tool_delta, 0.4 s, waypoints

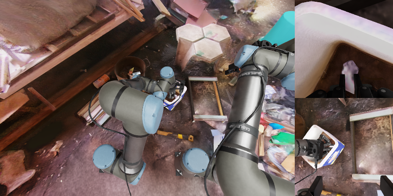R 434 604 467, -31 91 27, 94 33 -6, 87. L 209 974 569, 31 95 6, -27 15 -95, 16. Camera 1016, 1 87 49, 100 -1 0

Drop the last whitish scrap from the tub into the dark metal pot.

R500500500500500500501 L488493340499498494484
